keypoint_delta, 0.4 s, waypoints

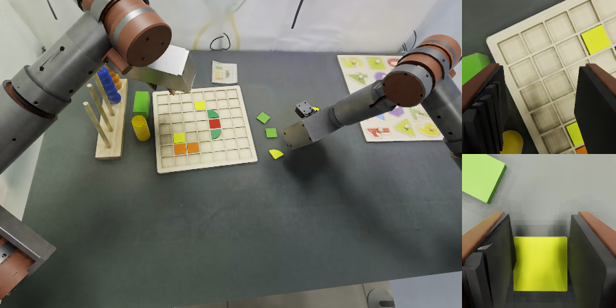R 201 530 340, -20 93 31, 85 0 53, 25. L -97 454 392, 9 93 36, 97 0 -26, 32. Camera 564, 8 88 46, 100 -9 0

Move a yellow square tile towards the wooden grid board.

R496502495501499500492499498 L500500500495501501504501499
